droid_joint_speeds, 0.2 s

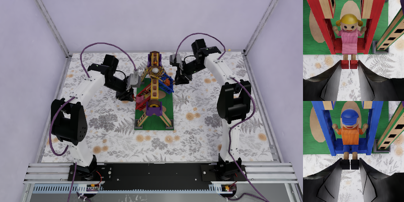R joints 12 124 112 -63 -49 -70, 428 -102 138, 0 77 -64, 100 -1 0, 28. L joints -15 102 85 -59 46 71, 332 117 135, -1 -73 -68, -100 2 -1, 28. Camera -169 11 944, 51 1 -86, 1 -100 -1

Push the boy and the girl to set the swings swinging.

[0.00, 0.00, 0.01, -0.01, 0.00, -0.01, 0.74, 0.00, 0.01, 0.01, 0.01, 0.00, 0.00, 0.74]
